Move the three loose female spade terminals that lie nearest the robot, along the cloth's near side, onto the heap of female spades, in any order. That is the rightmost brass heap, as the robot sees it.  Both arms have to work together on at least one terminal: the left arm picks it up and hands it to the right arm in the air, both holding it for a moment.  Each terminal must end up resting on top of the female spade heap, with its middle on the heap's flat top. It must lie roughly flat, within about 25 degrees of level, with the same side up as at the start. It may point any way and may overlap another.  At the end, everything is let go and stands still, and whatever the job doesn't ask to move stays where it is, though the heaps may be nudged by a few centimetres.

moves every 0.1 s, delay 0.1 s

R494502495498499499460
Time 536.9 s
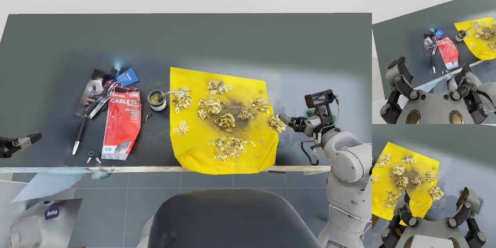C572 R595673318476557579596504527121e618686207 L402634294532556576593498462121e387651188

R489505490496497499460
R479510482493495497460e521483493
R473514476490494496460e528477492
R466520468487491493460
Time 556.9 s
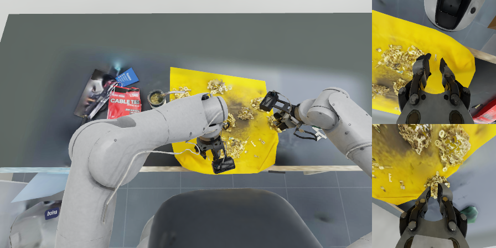C572 R592707317479596516561500579016e637633236 L526707283509594467404499471020e469600268

R500500500
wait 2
R500499500500500500514
R500498500500500500508
R500498500500500500506
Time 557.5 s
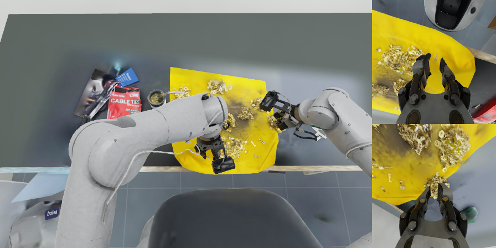C572 R592707317479596516561500579020e637633236 L526707283509594467404499471020e469600268

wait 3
L500502500
L500504501500502500500
L499505501
L499505500500502500500e508498497
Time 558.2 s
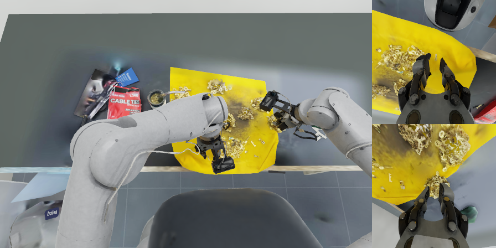C572 R592707317479596516561500579023e637633236 L526708283509594467404499472020e470601268

L499504500e509497497
L498503501
L499503501
L500503500
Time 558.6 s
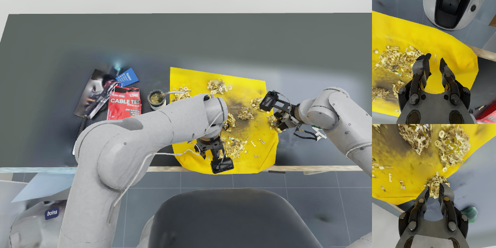C572 R592707317479596516561500579023e637633236 L526709283508594467404499473020e472601267

L500504500
L500504500
L500500500
L500500500
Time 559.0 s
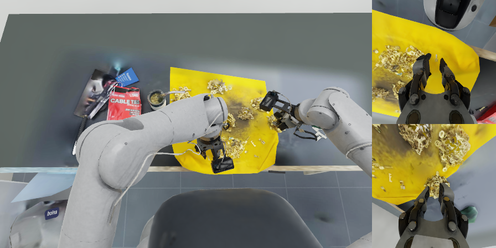C572 R592706317479596516561500579023e637633236 L526710284509594467404499473020e472601267

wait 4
L499501500
L500502500
L500502500500499500480
L499502499500499500480
L499502499500500500490
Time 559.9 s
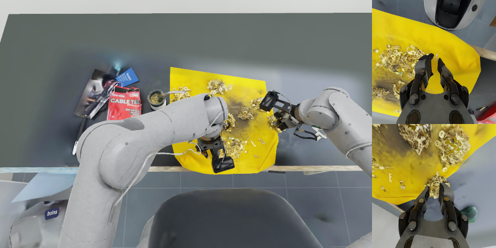C572 R592706317479596516561500579023e637633236 L527710284509594467404500473006e472601267

hold
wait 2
L499497499
L499492499
L500487499
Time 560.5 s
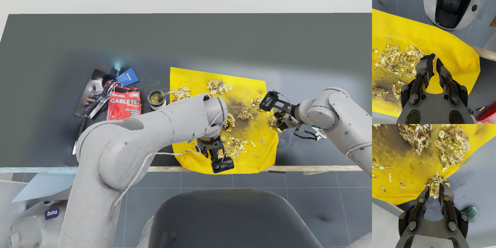C572 R592706317479596516561500579023e637633236 L526710284509594467404499473003e472601267

L501484500
L501487500
L500490500e505490495
L500494500e505493496
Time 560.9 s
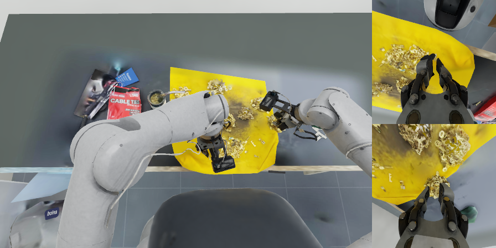C572 R592706317479596516561500579023e637633236 L526705283509594467404500473003e472598266

L499498501
hold
hold
R499495499501499501492 L500498500498497499498
R497489499502497503492 L500497500497494499498
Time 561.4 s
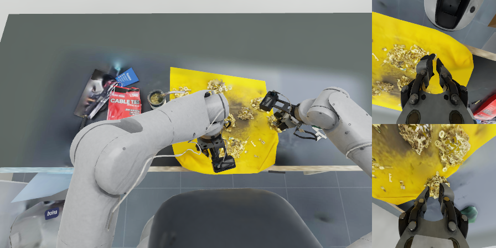C572 R592706317478596516561500579022e637632235 L526704283509594466404499472003e472596265

R490484494504495506495 L499496501494489498498
R483482490505495507500 L498495501492486496498
R474486483506493509500 L495495501491482494498
R468489480506491511500 L494495500490480494498e484498502
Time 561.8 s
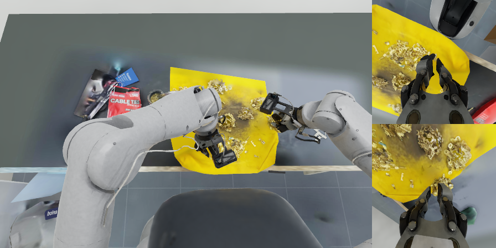C572 R586701314469593520555500584016e639632231 L526702283519590460410500456003e468597267

R466494475506490512500 L492496499488478493498e483497501
R464498474506490512500 L491497501489478492498
R463501472505490512500 L490498502490477490498
R463502472504489512500 L491498500491477489498
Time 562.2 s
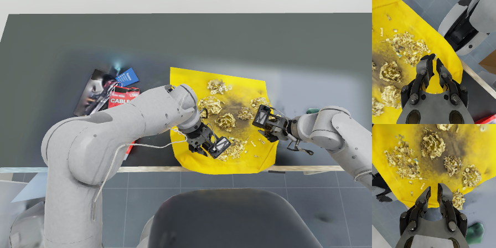C572 R570697305450584524542500591016e642633224 L524700284543579456428500430003e459597268

R463503472503489513500 L490498499491477489498
R462504473502490513500 L490497498492477488498
R461505474502490513500 L490498499493477487498
R460504475502489513500 L490498498494477487498
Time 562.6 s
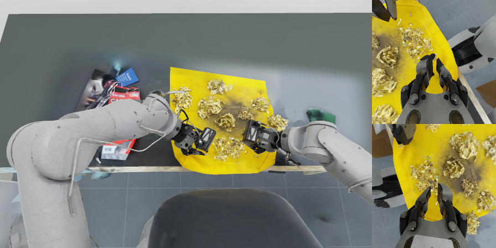C572 R556697297434572521530500595016e643634221 L522699284566566465452501412003e446597268

R459504476501489513500 L491499498495479488498
R457504478501489513500e493518513 L492498497496481488498
R459504481500490512500e491520515 L494498498497484490498
R461503485499491512500 L494499498498487492498
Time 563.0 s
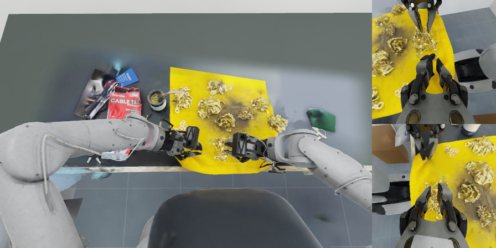C572 R537697288418556511513499599016e641639225 L519697285586549486484501401003e430600266

R468503490499492510500 L496499499499490494498
R472502493500494508500 L497500498499492495498
R479502496500496506500 L499500499499495497498
R484501497499496504500 L499500499499497498498
